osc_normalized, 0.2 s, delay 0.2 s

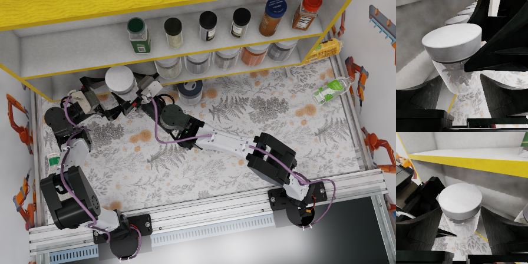R 407 188 265, 77 61 18, 63 -77 -9, 82. L 414 216 211, 38 -92 5, -90 -38 -20, 83. Camera 36 42 1130, 22 -4 -98, -18 -98 0

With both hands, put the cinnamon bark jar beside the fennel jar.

[0.056, 0.002, -0.015, 0.000, 0.000, 0.000, -0.40, 0.054, 0.000, -0.015, 0.001, -0.006, 0.003, -0.40]
